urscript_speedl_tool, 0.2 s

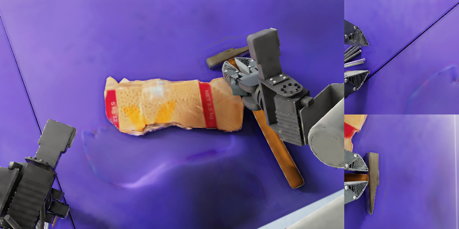R 135 825 384, -28 70 66, 92 0 39, 19. L -240 828 93, -15 99 5, 94 16 -29, 45. Camera 847, 0 95 32, 100 0 0

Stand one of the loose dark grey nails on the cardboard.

speedl(in_tool([0.000, 0.000, 0.000, 0.00, 0.00, 0.00]), a=5) # right
rq_move(255) # right
speedl(in_tool([0.078, -0.001, -0.001, 0.00, 0.00, 0.00]), a=5) # left
rq_move(149) # left
